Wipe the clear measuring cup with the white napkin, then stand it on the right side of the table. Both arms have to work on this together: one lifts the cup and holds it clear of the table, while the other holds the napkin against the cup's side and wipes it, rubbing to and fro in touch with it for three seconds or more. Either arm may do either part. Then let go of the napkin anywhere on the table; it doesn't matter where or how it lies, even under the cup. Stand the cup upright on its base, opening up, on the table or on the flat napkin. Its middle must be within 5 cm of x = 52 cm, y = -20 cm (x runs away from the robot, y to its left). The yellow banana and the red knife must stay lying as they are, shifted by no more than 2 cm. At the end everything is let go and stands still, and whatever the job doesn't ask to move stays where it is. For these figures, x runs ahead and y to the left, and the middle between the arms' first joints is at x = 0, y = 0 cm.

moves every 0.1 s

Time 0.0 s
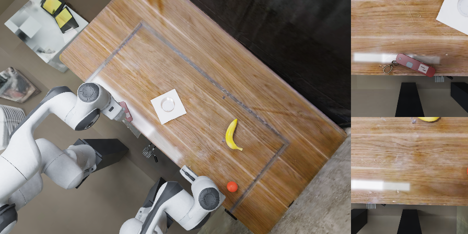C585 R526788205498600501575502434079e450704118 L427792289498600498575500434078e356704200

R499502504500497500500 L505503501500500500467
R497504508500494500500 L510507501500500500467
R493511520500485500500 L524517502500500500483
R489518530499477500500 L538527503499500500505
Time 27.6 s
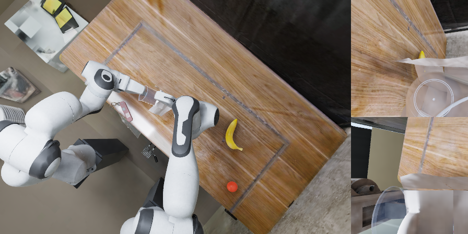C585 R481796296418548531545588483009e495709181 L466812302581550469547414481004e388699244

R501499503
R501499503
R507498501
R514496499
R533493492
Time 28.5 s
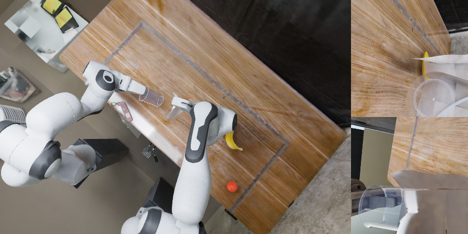C585 R503797288421555529551584480009e498709178 L467813302578555470551416478004e389699243

R572494448487507480492 L528500482511508519496
R570494443487508480492 L538498476511508519496
R568494440487508480492 L543498474511508519496
R568497438488509481492 L547500471511508518496
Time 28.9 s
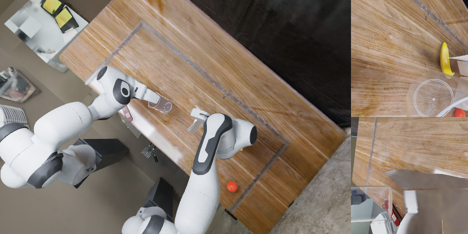C585 R527798272435572526564569468009e498706172 L478814294565571472563430467004e392699239

R568499438488509481492 L550502471510508517496
R569501439488509481492 L554505471510507517496
R569503441489509481492 L557508472509507516496
R570504443489509480492 L562512472509507516496
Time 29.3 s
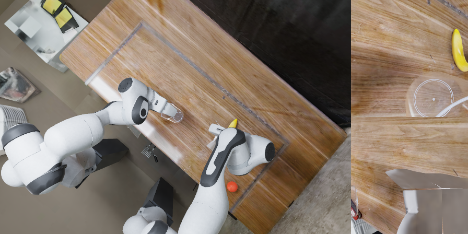C585 R550800253451585520573553457009e498704166 L492813283549584477571446456004e396700238

R570505443489509480492 L566515472509507516496
R569506444489510479492 L570518471509507516496
R569506444489510479492 L573519470509507516496
R569509445489510477492 L574521470510507517496
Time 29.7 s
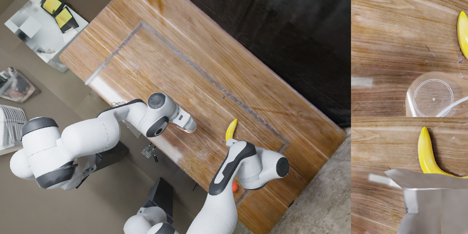C585 R573803234470595512578532446009e500704164 L510815272532593483576464446004e406704242

R569511445488510476492 L575522471511507518496
R565518450488510476492 L571525473512508521496
R561524454488510477492 L567526476514509524496
R552543463493508484492 L556531485511507519496
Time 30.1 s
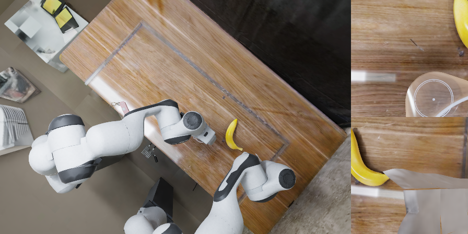C585 R593809217492600500578506438009e504705163 L528820260511599492576486437004e421712244

R546559469497505490492 L547536492509504513496
R533576480499503495492 L536547500506502507496
R525587488500502496492 L527556504505501505496
R509591504500501497492 L519554507504501503496
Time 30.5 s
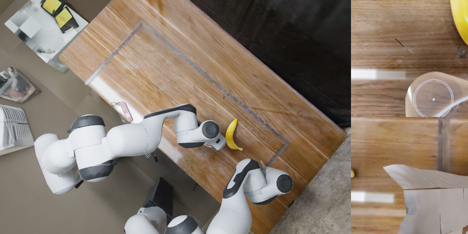C585 R601831208496600498576502435009e515713167 L537832256503600495575494435004e433722244

R497591516 L515549507504501502496
R491573521 L512541507504501501496
R490555523501500497492 L510535507504501500496
R495528520501501497492 L509527507504500500496
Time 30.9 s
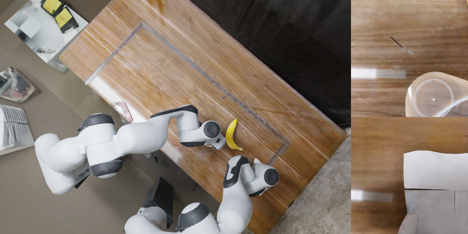C585 R597856210495600497577502436009e525723173 L538843256502600494575495435004e439728246

R502507516502502496492 L508523507504500500496
R506495513502503496492 L507517506504501500496
R508491512502503496492 L507513506505501500496
R507491511502503496492 L507509506505501500496
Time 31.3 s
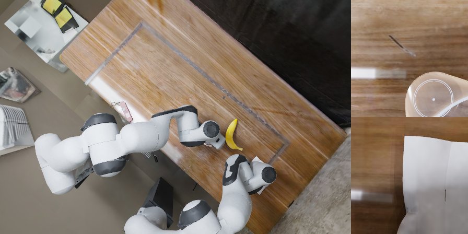C585 R597858211496600497577501437009e526725175 L538847256502600494576495435004e440730246

R505492510502503497492 L507507506505501500496
R505493509501503497492 L506507506504501500496
R504493509501503497492 L506507506504501500496
R504493509501503497492 L506507505503501500496
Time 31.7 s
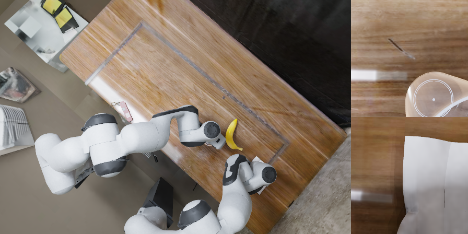C585 R597858212496600497577501437009e526725175 L539847256502600496575495434004e441731246

R504493509501503497492 L505507505
R504493509501503497492 L504507504
R504493509501503497492 L503507504
R504494508501502497492 L503507504
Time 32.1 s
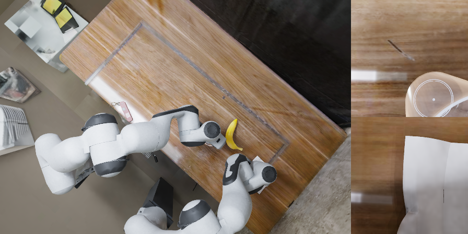C585 R598857213497600498576501435009e526725175 L539847257503600496575495434004e441731246

R502495506 L503507504
R501496503 L503507504
R500497500 L503507504
R500498499 L503507504
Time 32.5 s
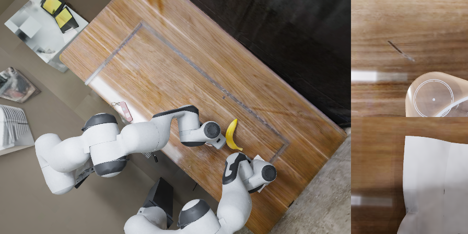C585 R598857214498600498576500435009e525725175 L539847257503600496575496434004e441731246

R500498499 L503507503
R500498499 L502507502
R500498499 L501506502
R500498499 L500506501
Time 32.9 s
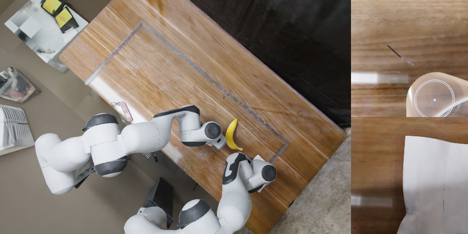C585 R598857214498600499576500435009e525725175 L540847257503600498575496434004e441732246

R500498499 L499506501
R500498499 L499506501
R499498499 L499506501
R499498498 L499506501
R499498498 L499506501
R499498498 L499506501
R499498498 L499506501
R499498498 L499506501
R499498498500500500532 L499506501500500501532
